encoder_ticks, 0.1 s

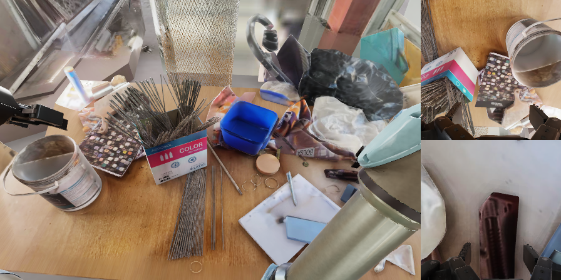R joints 50 -62 102 -131 -90 -121, 544 -586 26, 0 0 -100, -99 14 0, 70. L joints 72 -127 113 -104 -83 -16, 372 357 423, 48 -2 -88, 0 100 -2, 87. Camera 54 -40 789, 63 5 -77, 7 -100 0
2616,1346,3212,555,1025,669,70,2862,602,3330,865,1104,1866,87

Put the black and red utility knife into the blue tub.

2615,1354,3217,543,1026,668,70,2862,602,3330,865,1104,1866,87
